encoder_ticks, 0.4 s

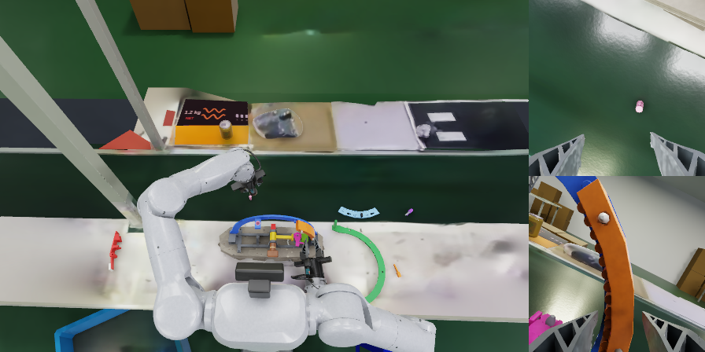R joints -105 -32 30 -118 2 -6 -69, 313 -171 155, 100 4 1, 4 -90 43, 29. L joints -20 -70 41 -77 -14 -15 -48, 526 65 196, 20 -15 -97, -41 88 -22, 46. Camera -124 -32 1317, 53 4 -85, 3 -100 -2
850,1681,2390,703,2066,1974,1260,29,1815,1248,2513,1171,1888,1873,1502,46

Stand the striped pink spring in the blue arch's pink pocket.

850,1681,2390,703,2066,1974,1260,28,1871,1197,2558,1229,2017,1808,1566,46
